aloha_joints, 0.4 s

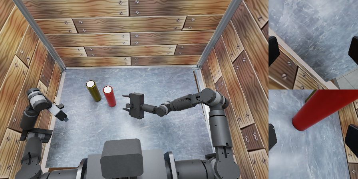R joints 2 82 127 90 -38 -27 -81, 451 10 145, 48 70 -53, 77 -5 64, 86. L joints -137 -65 118 -114 -60 135 -14, 371 419 182, -2 -1 -100, -64 -77 2, 86. Camera 7 -35 1117, 49 -3 -87, -7 -100 -1
[-2.389, -1.137, 2.066, -1.983, -1.053, 2.365, -0.252, 1.00, 0.028, 1.423, 2.209, 1.566, -0.670, -0.470, -1.411, 1.00]

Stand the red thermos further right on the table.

[-2.389, -1.137, 2.066, -1.983, -1.053, 2.365, -0.252, 1.00, -0.298, 1.441, 2.359, 1.525, -0.732, -0.724, -1.202, 1.00]
